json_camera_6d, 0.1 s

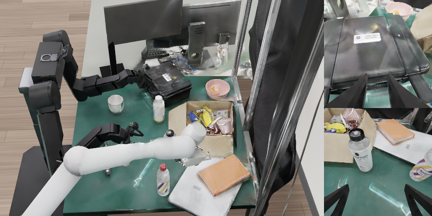R -103 171 2029, 85 34 41, 5 72 -69, 90. L -63 -154 2400, 78 17 61, 37 66 -65, 32. Camera 1769, 0 -69 -72
{"right": {"position": [-0.103, 0.171, 2.029], "rotation": [0.530, -0.608, -0.591, 0.049, 0.718, -0.694], "gripper": 0.090}, "left": {"position": [-0.063, -0.154, 2.400], "rotation": [0.509, -0.731, -0.455, 0.368, 0.662, -0.653], "gripper": 0.032}}

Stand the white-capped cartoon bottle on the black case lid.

{"right": {"position": [-0.103, 0.171, 2.029], "rotation": [0.530, -0.609, -0.590, 0.050, 0.717, -0.695], "gripper": 0.090}, "left": {"position": [-0.068, -0.126, 2.373], "rotation": [0.475, -0.716, -0.511, 0.275, 0.673, -0.687], "gripper": 0.046}}
